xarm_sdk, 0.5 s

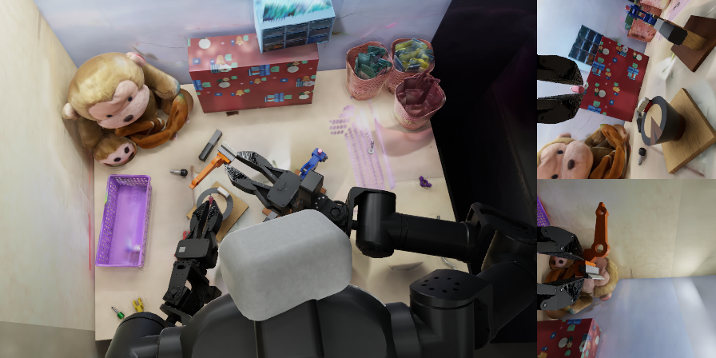R 396 71 368, 64 77 -4, 76 -64 -7, 25. L 350 140 223, 92 -24 -30, 15 94 -30, 11. Camera 6 15 1266, 35 -2 -93, -10 -99 -2
right.set_servo_cartesian([396.2, 70.7, 368.0, -122.6, -85.4, -7.6])
right.set_gripper_position(229)
left.set_servo_cartesian([350.3, 140.3, 223.1, -135.3, 64.9, -147.1])
left.set_gripper_position(99)

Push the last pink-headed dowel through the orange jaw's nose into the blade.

right.set_servo_cartesian([395.2, 71.3, 367.3, -122.6, -85.2, -7.3])
right.set_gripper_position(0)
left.set_servo_cartesian([375.3, 119.3, 274.6, -86.4, 75.5, -109.8])
left.set_gripper_position(0)
